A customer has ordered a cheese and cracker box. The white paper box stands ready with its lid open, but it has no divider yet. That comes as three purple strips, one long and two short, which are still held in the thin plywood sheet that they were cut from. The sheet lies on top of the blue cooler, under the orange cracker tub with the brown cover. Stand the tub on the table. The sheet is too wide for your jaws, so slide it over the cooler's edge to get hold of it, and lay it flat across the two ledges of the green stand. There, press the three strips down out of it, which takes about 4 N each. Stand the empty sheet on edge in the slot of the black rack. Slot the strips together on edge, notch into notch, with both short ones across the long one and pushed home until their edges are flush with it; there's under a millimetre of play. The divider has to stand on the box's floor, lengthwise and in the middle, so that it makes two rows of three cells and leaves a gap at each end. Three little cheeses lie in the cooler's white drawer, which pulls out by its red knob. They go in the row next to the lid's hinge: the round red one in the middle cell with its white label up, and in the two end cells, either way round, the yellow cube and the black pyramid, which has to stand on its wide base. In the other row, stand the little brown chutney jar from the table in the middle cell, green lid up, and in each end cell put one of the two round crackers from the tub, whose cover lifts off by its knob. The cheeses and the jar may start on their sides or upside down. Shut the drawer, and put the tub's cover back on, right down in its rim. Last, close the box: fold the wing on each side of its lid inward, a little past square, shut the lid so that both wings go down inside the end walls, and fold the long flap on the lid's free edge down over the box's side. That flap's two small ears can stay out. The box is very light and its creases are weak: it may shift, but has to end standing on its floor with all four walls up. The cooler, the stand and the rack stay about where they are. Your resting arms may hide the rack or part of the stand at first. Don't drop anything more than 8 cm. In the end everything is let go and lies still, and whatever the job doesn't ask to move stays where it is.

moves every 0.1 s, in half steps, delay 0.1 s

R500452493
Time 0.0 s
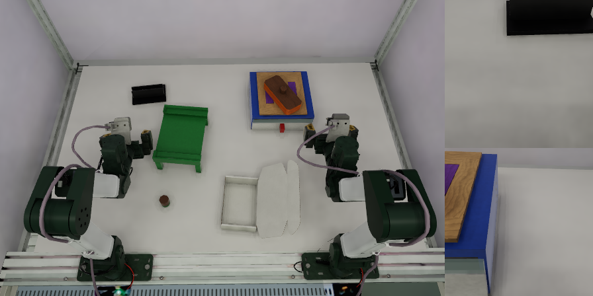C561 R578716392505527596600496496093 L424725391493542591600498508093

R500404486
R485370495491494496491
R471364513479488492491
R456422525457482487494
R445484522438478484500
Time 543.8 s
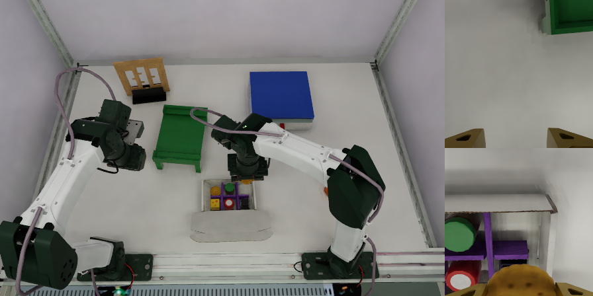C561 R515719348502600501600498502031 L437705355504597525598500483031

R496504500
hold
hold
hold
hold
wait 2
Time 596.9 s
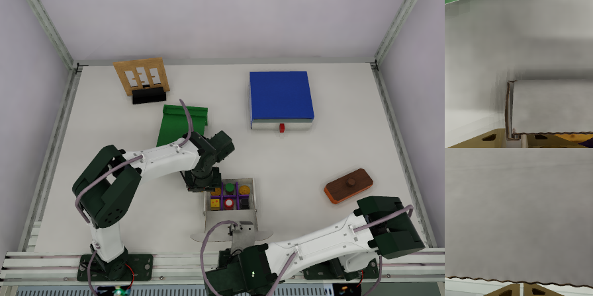C561 R504722296480589541598521502000 L484737347500600500600500503006

L499498498500502500495
L499498498500500500495
hold
L499498498500500500509
hold
hold
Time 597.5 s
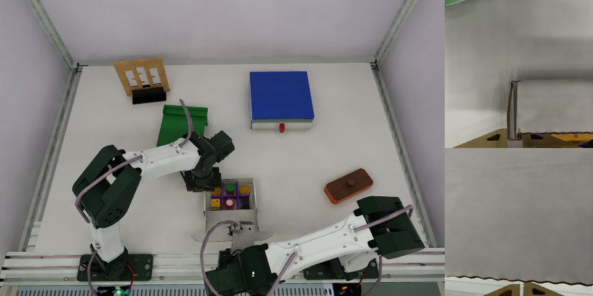C561 R504722296480589541598521502000 L484737347500600500600500503005

hold
hold
L499498498500500500529
L499498498500500500529
L499500498500500500516
L498498501
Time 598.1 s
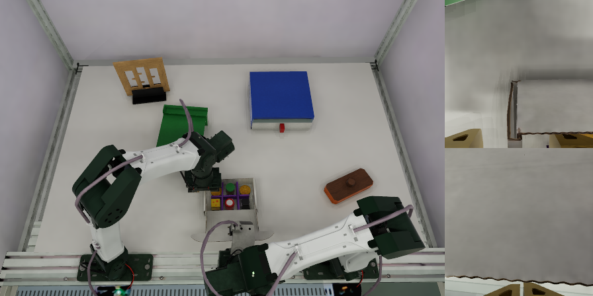C561 R504722296480589541598521502000 L484737347500600500600500503033

L498498501
L499498498
L499500498
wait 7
L500488500
L500476500
L500466500
L500456500
L500446500
L504438502
L502406503504502495500
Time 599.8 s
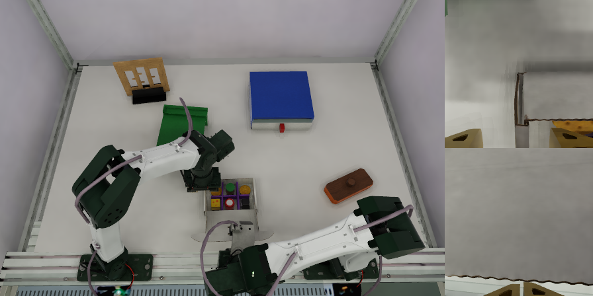C561 R503722296480589541598521502000 L484734346499600499600501503033

L500378500506504494500
L490374499513516490511
L477386493519530486511
L465416489524540485506
L463440490525544484500
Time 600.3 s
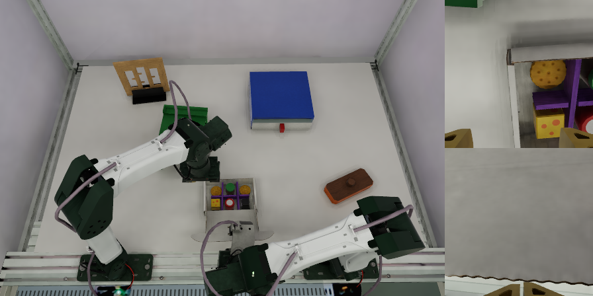C561 R503722296480589541598521502000 L484715346509599509599492493044

L464460494527544486500
L472466503529546482500
L483462511533548477500
L487458513535548473500
L493454511536550471500
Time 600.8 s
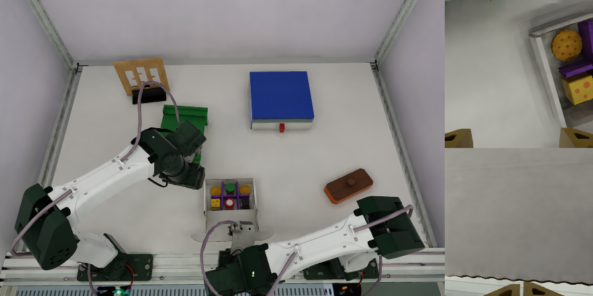C561 R503722296480589541598521502000 L473710344518597519594489468044

L498454508535552469500
L503454508535554469500
L504454507535556469500
L505452504537556468500
L505450504538558467500
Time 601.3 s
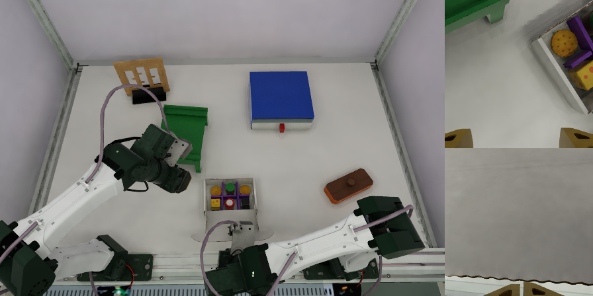C561 R503722296480589541598521502000 L467706344535589528581486443044

L506448501538558467500
L507446500538560467500
L508446497541562468500
L508444495541562468500
L507444493543562466500
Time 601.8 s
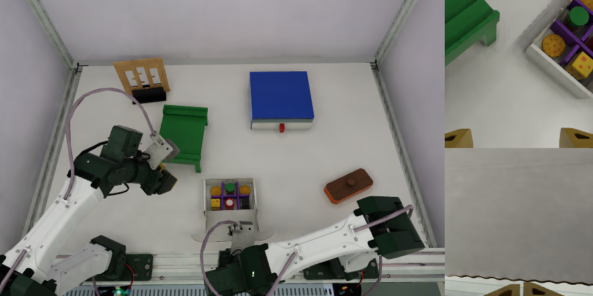C561 R503722296480589541598521502000 L462702344554579530562487423044

L508442490543564466500
L505446485541564468500
L505448478538566467500
L512456478528552473500
L519456481521538477500
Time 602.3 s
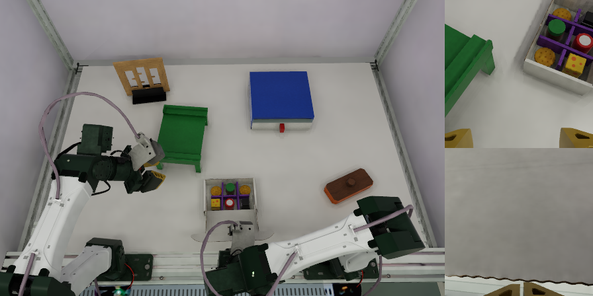C561 R503722296480589541598521502000 L458698344570566525537495407044

L524452485519526481500
L519452493516518483500
L517454497514512484500
L515456498511510484500
L513458499509508485500
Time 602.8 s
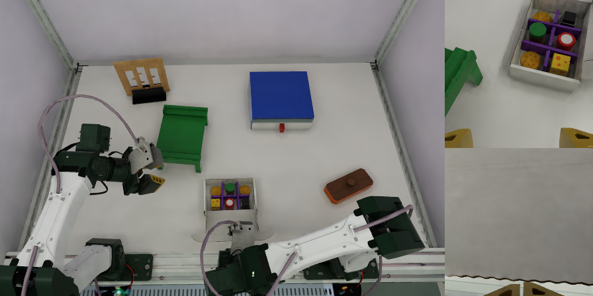C561 R503722296480589541598521502000 L459697342574564521529498404044

L513458499509508485500
L512460500508506486500
L512460500508506486500
L512460500508506486500
L513460502508506486500
L513460502508506486500
L513460502508506486500
L513460502508506486500
L512460500508506486500
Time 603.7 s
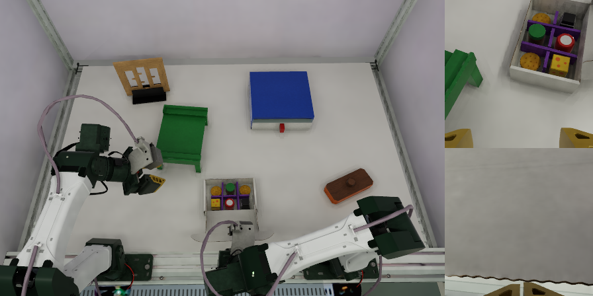C561 R503722296480589541598521502000 L460697342575563521529499404044

L512466500509506488500
L511472498507506489500
L511472498505504490500
L509472499505504490500
L509472499505504490500
L509472499505504490500
L509472499505504490500
L509472499505504490500
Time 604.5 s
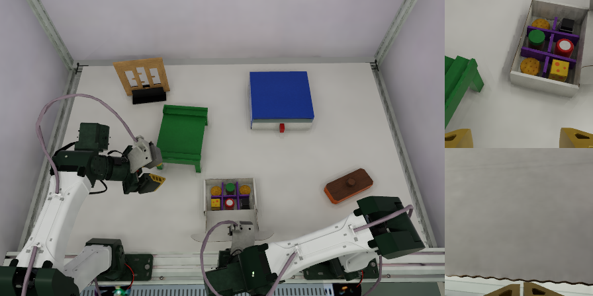C561 R503722296480589541598521502000 L460695343576562522528499404044

L508476497504504491500
L505486497503504493500
L503492498
L502496499
hold
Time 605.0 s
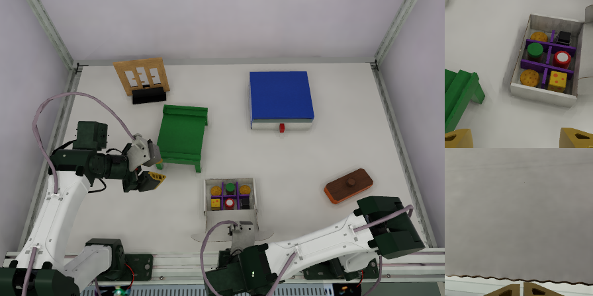C561 R503722296480589541598521502000 L461692343578558521526500404044

hold
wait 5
R502500511
R505498523500498500500
R505492527
R508486535
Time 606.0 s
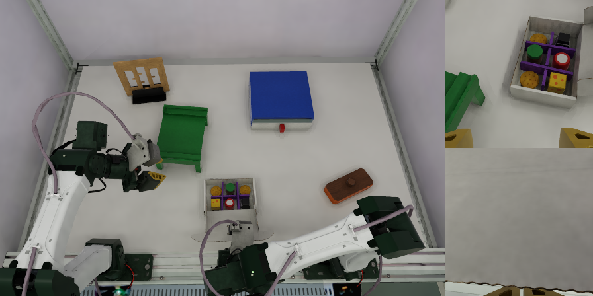C561 R503722297480589541598521502000 L461692343579558522526501403044

R508478532
R509472530
R508472535
R506472543
R504476552
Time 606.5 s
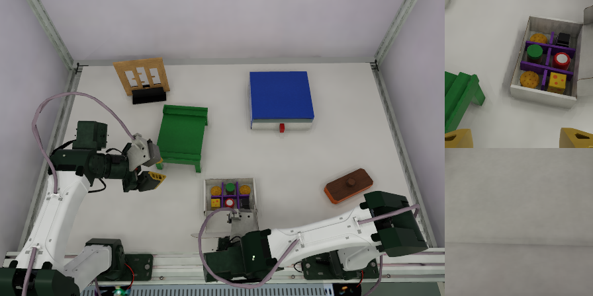C561 R503720305481588543598521502000 L461692343579558522526501403044

R502478553496496500500
R499478552495494503500
R495476553496494505500
R490470553494492506500
R487462555493492507500
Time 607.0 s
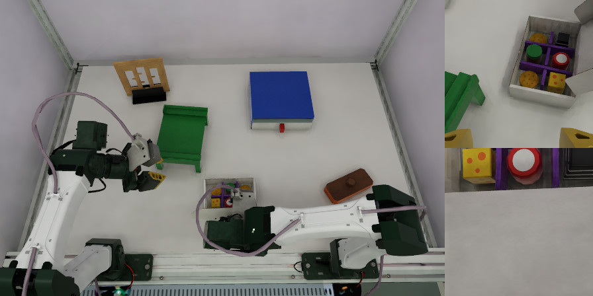C561 R505718317485589543599517501000 L461692343579558522526501403044

R486462558486490508500
R489466561482490509500
R490480560478488506500
R490490553477486505500
R488500531480484503500
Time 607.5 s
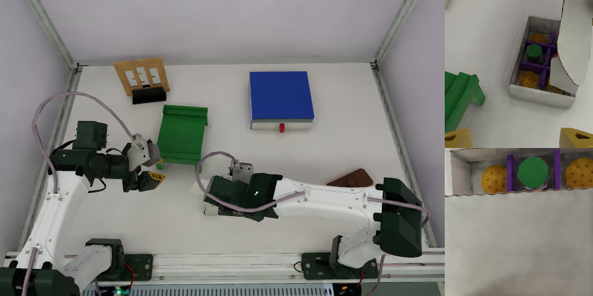C561 R504712332482591536598520499000 L461692343579558522526501403044

R489510521480484503500
R489514516480486503500
R488512519482488504500
R488508515484490505500
R487506510485492507500
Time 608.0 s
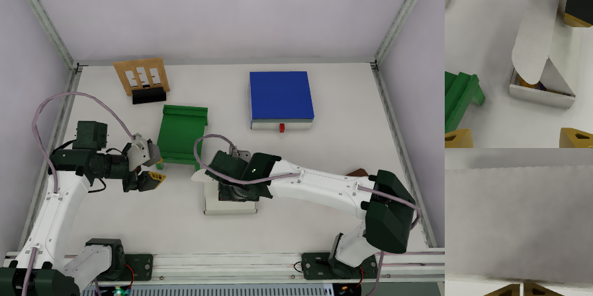C561 R504715338482594528598518501000 L461692343579558521526501403044

R488506507487492506500
R489506509487494506500
R489508509487494506500
R490508511487494506500
R491506508487496506500
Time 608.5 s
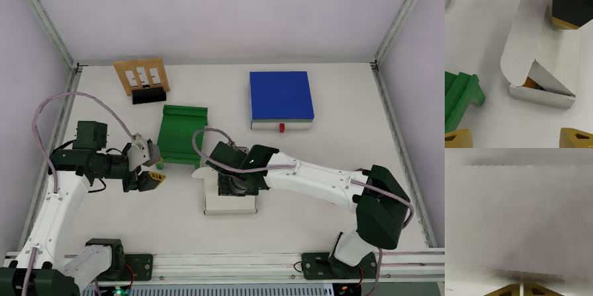C561 R504716341482596522598518502000 L461692343579558521526501403044

R490502504490496506500
R490500499492496505500
R492498495494496506500
R492500495493498504500
R494500494493498504500
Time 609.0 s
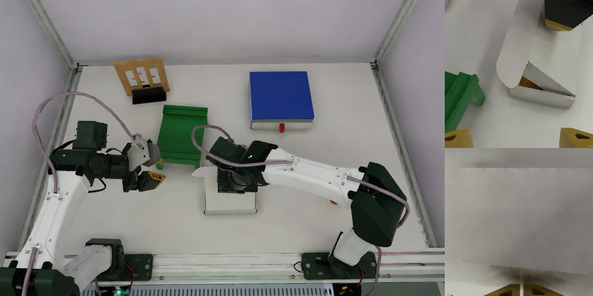C561 R503717342481596521598519503000 L461692343579558521526501403044

R494500494493498504500
R494500494493498504500
R494500494493498504500
R494500494493498504500
R495500496493498504500
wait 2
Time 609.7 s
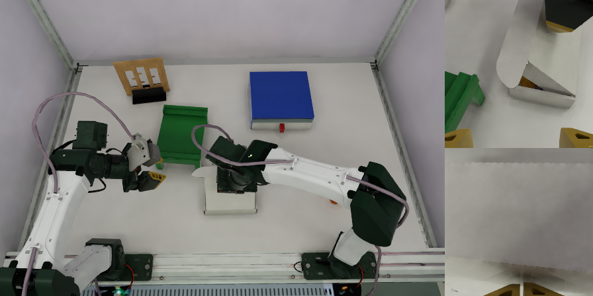C561 R503717342479596518598520503000 L461692343579558521526501403044

hold
hold
hold
hold
R500504504
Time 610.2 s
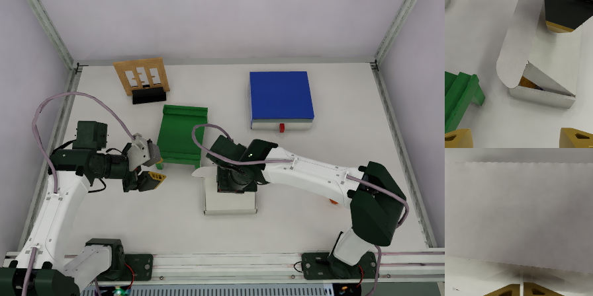C561 R503717342479596518598521503000 L461692343579558521526501403044

R501508509497500499500
R501510509
R499512510496498500500
R497510511494498501500
R496510509494498501500
R496510509494498501500
